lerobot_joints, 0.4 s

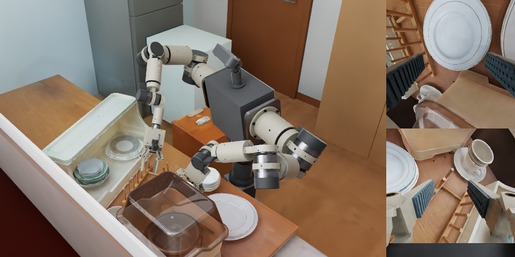R joints 27 98 134 69 -82 15 5, 529 -2 155, 46 50 -73, 89 -29 36, 49. L joints -49 71 39 -105 57 -35 -89, 429 146 114, 19 -40 -90, -39 81 -44, 76. Base. Head -8 56. Camera 998 1242 1271, -40 -72 -56, -87 49 0
{"right_j1.pos": 27.3, "right_j2.pos": 97.6, "right_j3.pos": 134.5, "right_j4.pos": 69.4, "right_j5.pos": -81.6, "right_j6.pos": 14.5, "right_j7.pos": 4.6, "right_grip.pos": 65, "left_j1.pos": -48.9, "left_j2.pos": 70.6, "left_j3.pos": 39.4, "left_j4.pos": -104.8, "left_j5.pos": 57.4, "left_j6.pos": -35.1, "left_j7.pos": -89.4, "left_grip.pos": 100, "forward.pos": 0.0, "left.pos": 0.0, "turn_left.pos": 0.0, "pan.pos": -7.9, "tilt.pos": 55.9}

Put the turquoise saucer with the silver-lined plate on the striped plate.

{"right_j1.pos": 27.6, "right_j2.pos": 97.1, "right_j3.pos": 135.7, "right_j4.pos": 71.6, "right_j5.pos": -83.7, "right_j6.pos": 13.2, "right_j7.pos": 3.3, "right_grip.pos": 66, "left_j1.pos": -48.9, "left_j2.pos": 70.6, "left_j3.pos": 39.4, "left_j4.pos": -104.8, "left_j5.pos": 57.4, "left_j6.pos": -35.1, "left_j7.pos": -89.4, "left_grip.pos": 100, "forward.pos": 0.0, "left.pos": 0.0, "turn_left.pos": 0.0, "pan.pos": -7.8, "tilt.pos": 55.9}
